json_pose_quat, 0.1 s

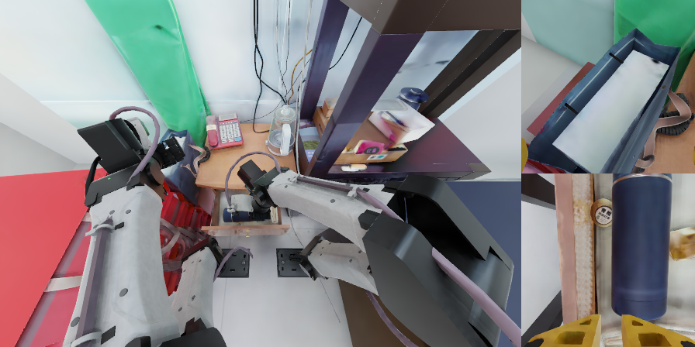R 154 29 385, -3 25 -97, 100 3 -2, 11. L 278 321 577, 72 44 -53, 52 -85 0, 92. Camera 0 5 914, 52 0 -85, 0 -100 -1
{"right": {"position": [0.154, 0.029, 0.385], "rotation": [0.097, -0.693, -0.710, -0.079], "gripper": 0.011}, "left": {"position": [0.278, 0.321, 0.577], "rotation": [0.132, -0.841, -0.236, -0.468], "gripper": 0.092}}

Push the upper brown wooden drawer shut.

{"right": {"position": [0.108, 0.002, 0.378], "rotation": [0.003, -0.711, -0.702, -0.028], "gripper": 0.003}, "left": {"rotation": [0.132, -0.842, -0.236, -0.468]}}
